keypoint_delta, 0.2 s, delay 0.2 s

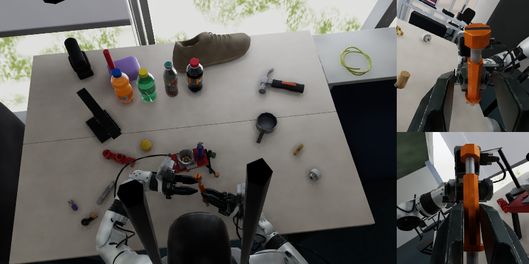R 13 926 254, -86 -37 35, 13 49 86, 14. L -18 908 271, 99 -6 -11, -12 -49 -86, 35. Camera 1047, -1 90 44, 100 1 0

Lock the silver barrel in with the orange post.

R500500500502507512498493488 L515498496500503505499498497
